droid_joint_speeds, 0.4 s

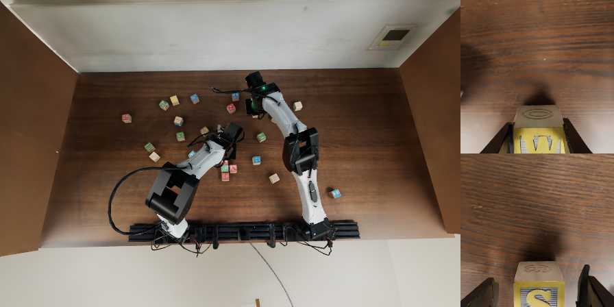R joints 20 146 130 -61 4 16, 521 -69 31, 24 2 -97, 12 -99 0, 54. L joints -32 106 64 -36 -9 -28, 325 76 29, 24 2 -97, 0 -100 -2, 30. Camera 38 53 933, 30 0 -95, -1 -100 0

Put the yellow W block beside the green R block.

[0.00, 0.00, 0.01, 0.00, 0.00, 0.00, 0.45, 0.00, 0.00, -0.01, 0.00, 0.00, 0.00, 1.00]
